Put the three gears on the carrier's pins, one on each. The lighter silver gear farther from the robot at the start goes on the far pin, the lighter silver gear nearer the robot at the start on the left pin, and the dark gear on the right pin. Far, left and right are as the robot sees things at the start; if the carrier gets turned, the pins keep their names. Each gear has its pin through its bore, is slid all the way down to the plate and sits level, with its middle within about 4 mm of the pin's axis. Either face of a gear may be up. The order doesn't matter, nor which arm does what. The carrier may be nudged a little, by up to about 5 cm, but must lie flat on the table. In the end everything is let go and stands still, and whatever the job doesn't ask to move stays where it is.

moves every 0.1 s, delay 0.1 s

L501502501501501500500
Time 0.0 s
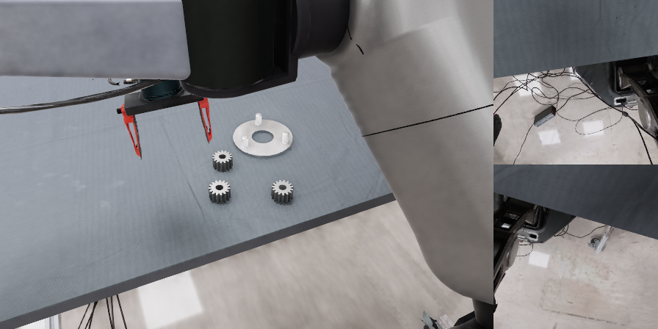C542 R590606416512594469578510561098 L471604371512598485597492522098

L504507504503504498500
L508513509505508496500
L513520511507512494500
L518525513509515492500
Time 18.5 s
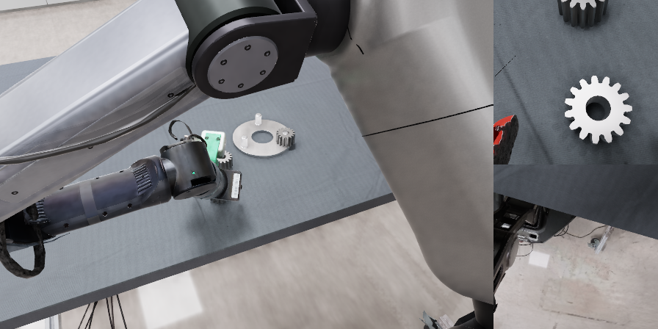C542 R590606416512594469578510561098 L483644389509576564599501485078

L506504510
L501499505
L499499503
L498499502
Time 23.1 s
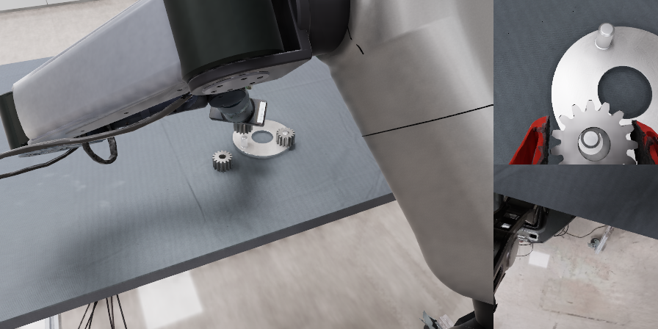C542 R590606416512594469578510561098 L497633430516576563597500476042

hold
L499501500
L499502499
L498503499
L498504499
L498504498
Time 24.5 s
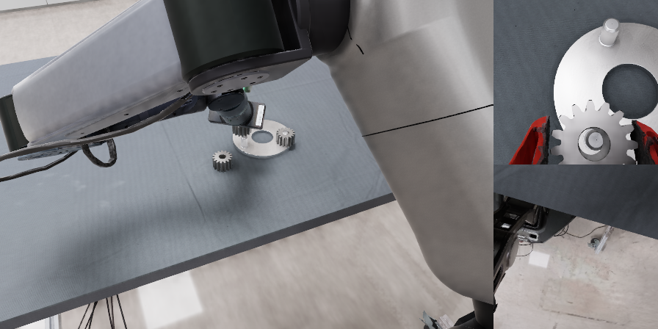C542 R590606416512594469578510561098 L497635430516576563597500476042

L502504498
L503503498
L503503498
L502502499
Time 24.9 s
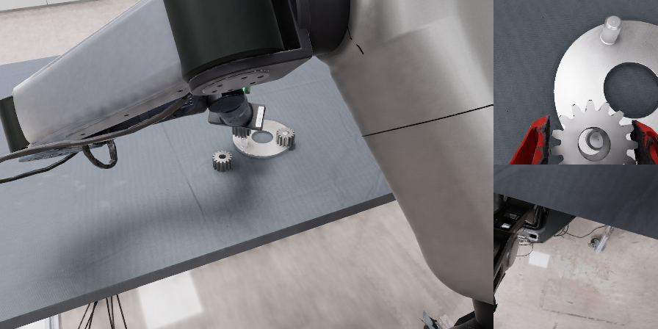C542 R590606416512594469578510561098 L497636430515576563597500476042

L502502499
L502502499
L502501499
L502501499
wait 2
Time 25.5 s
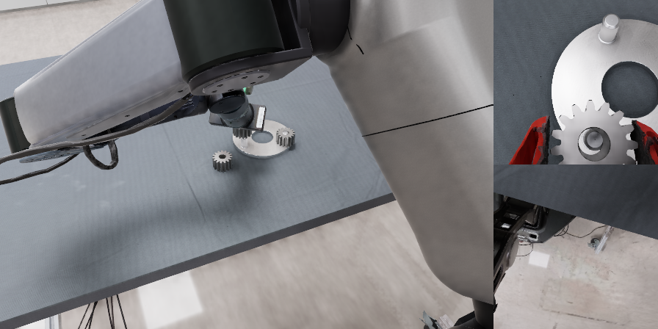C542 R590606416512594469578510561098 L497636430516576563597500476042

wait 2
L500501499
L500502499
L501504499
L501506499
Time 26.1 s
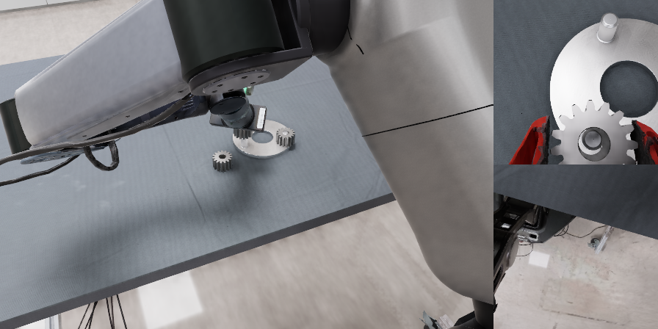C542 R590606416512594469578510561098 L497637430516576563597500476042

L501505499
L501504499
L500504500
L500505500
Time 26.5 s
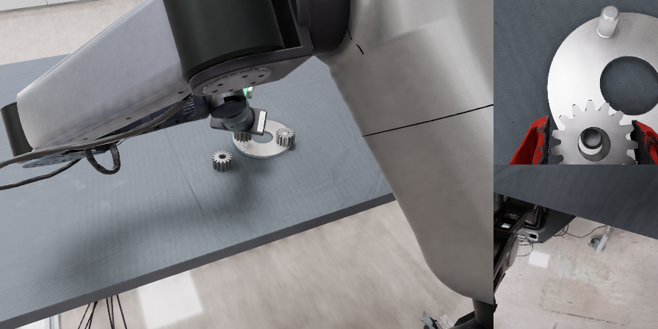C542 R590606416512594469578510561098 L497639429516576563597500476042

L500506500
L500507500
L500507499
L500506499
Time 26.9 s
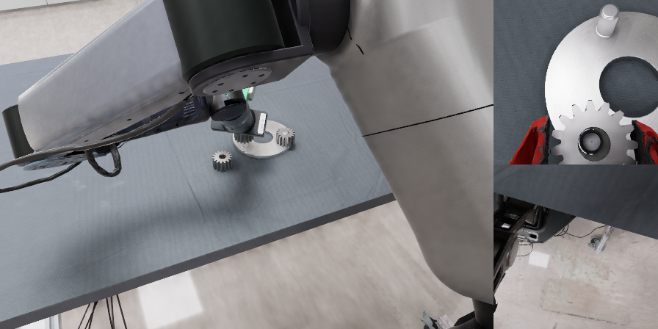C542 R590606416512594469578510561098 L498640430516575564597500476042

L499505499
L499505499
L499504500
L499504500
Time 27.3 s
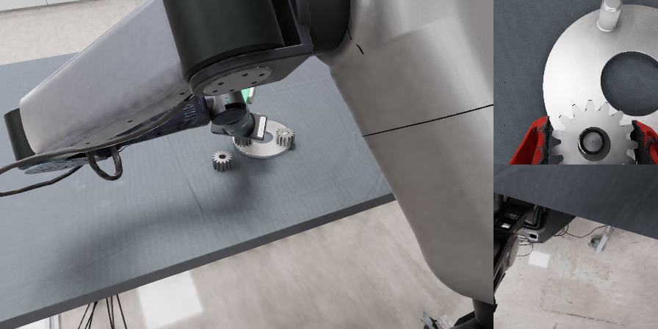C542 R590606416512594469578510561098 L498642430516576564597500476042

L499504499
L499504499
L499504499
L499504500
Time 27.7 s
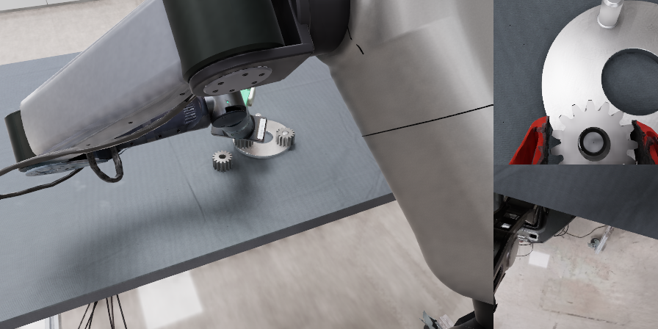C542 R590606416512594469578510561098 L498643430516576564597500476042

L499503500
L499503500
L499503499
L499503499
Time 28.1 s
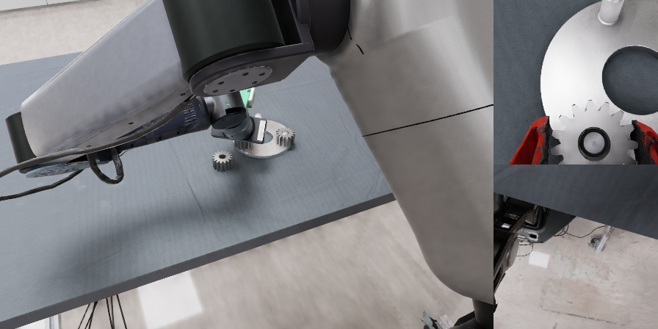C542 R590606416512594469578510561098 L498644430516576564597500476042

L499504499
L499504500
L499503500
L499502499
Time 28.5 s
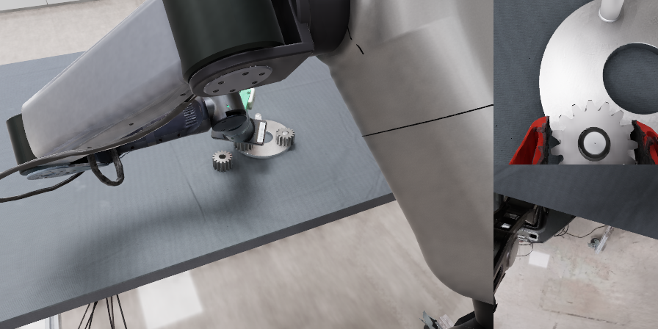C542 R590606416512594469578510561098 L498645430516576564597500476042

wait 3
L500501500500500500514
L500501500500500500513
L500500500500500500510
hold
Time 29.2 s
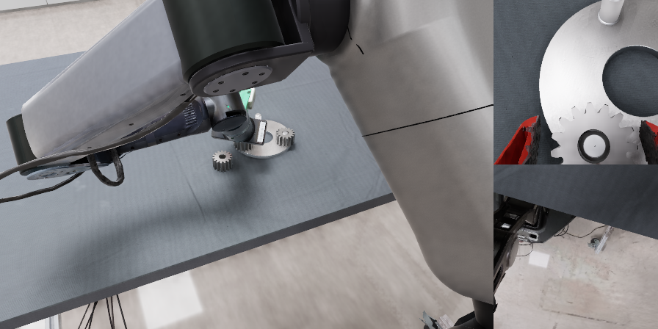C542 R590606416512594469578510561098 L498645430516575564597500476052

hold
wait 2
L500492499500500500525
L500483500500500500525
L498474499500500500515
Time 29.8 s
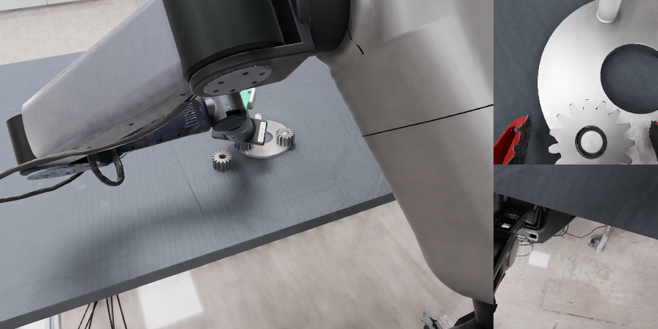C542 R590606416512594469578510561098 L498644429516576563597500475069

L495467501
L495477502
L495489503
L496498501
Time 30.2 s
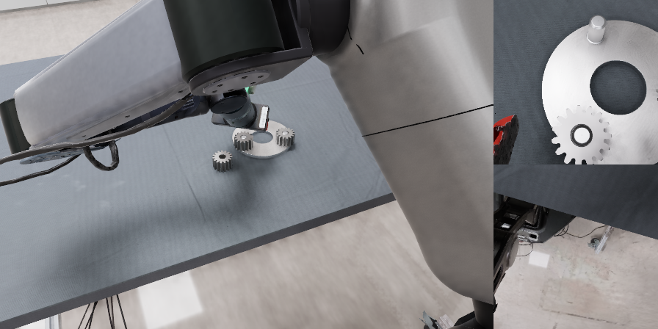C542 R590606416512594469578510561098 L499635429517575564597500474078

L497499501
L497499501
L497499501
L498500500
hold
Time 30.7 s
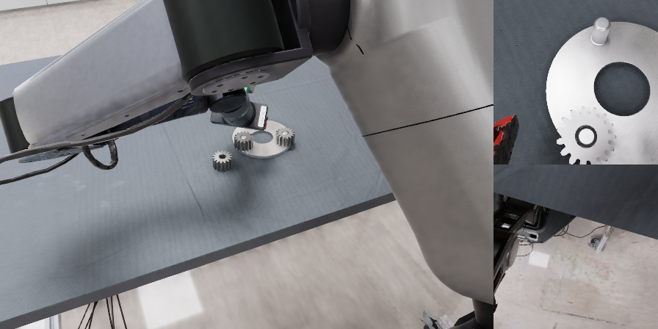C542 R590606416512594469578510561098 L498635429517575564597500475078

hold
hold
L495502495500501500500
L484505481500505500500
L471508464499509500500
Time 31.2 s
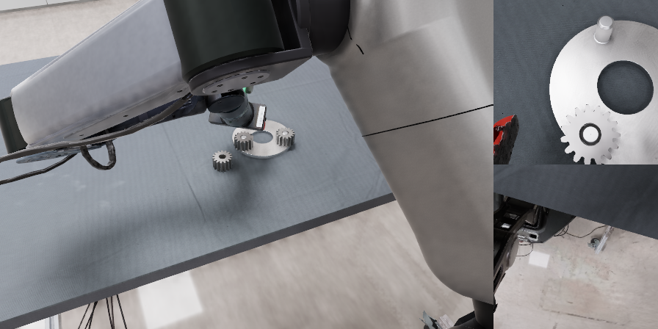C542 R590606416512594469578510561098 L497635428518575564596500473078

L460510451498510501500
L458508449498508502500
L467505460498504501500
L481504477
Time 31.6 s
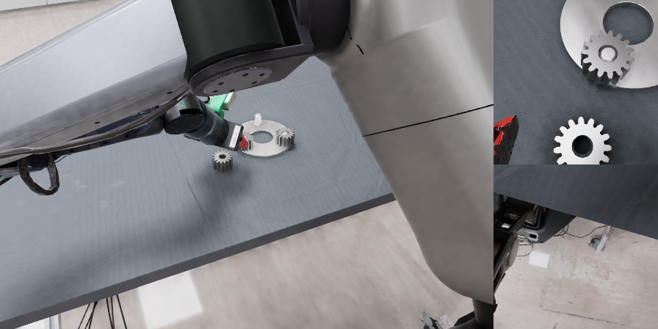C542 R590606416512594469578510561098 L486635414527574561591500459078

L492504490
L501502496
L503501497
L503501498
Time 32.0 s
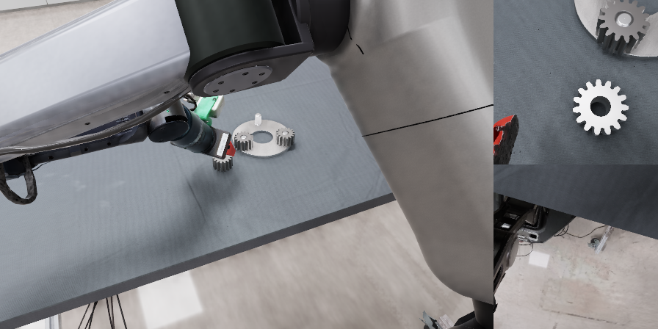C542 R590606416512594469578510561098 L482636411527575561591500459078

L503501498
L502500499
L502500499
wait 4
L503512506
L510533518500502500500
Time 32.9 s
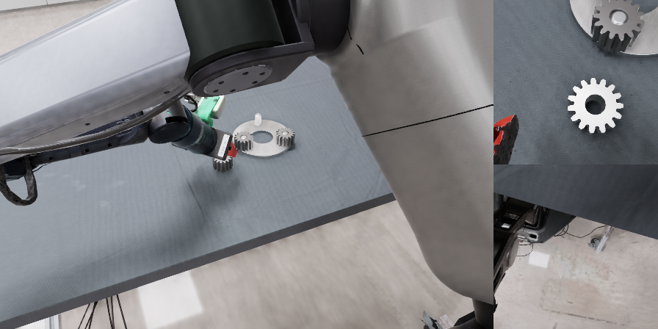C542 R590606416512594469578510561098 L483637410527575560591500459078

L514540520
L515523512
L511507503
L504501502
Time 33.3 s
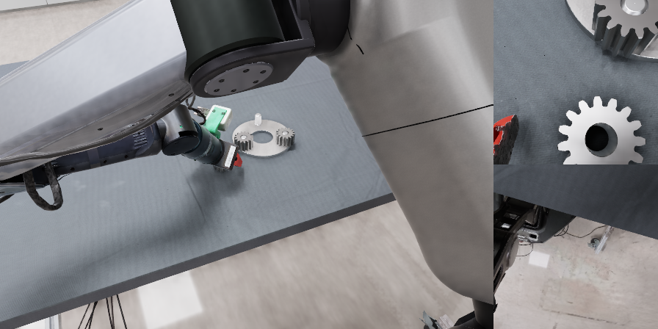C542 R590606416512594469578510561098 L486647415528575559590500457078

hold
hold
L500500500500500501460
L500500501500500501460
